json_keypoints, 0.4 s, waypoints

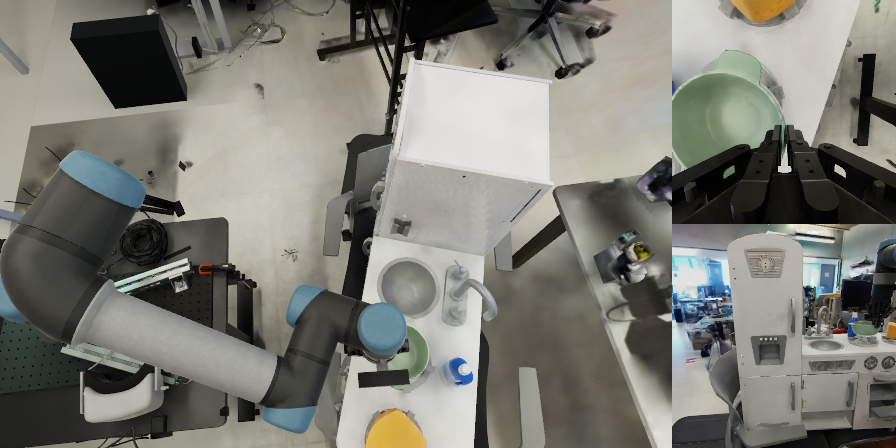R 730 -157 196, 6 -1 -100, -100 0 -6, 5. Camera 633 -270 1133, 3 41 -91, 100 -7 0
{"arm": {"points": [723.1, -156.4, 316.1, 742.3, -157.1, 197.0, 717.2, -157.0, 195.6]}}

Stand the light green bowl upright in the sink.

{"arm": {"points": [740.1, -64.0, 383.3, 764.7, -69.9, 265.6, 744.6, -69.9, 263.1]}}
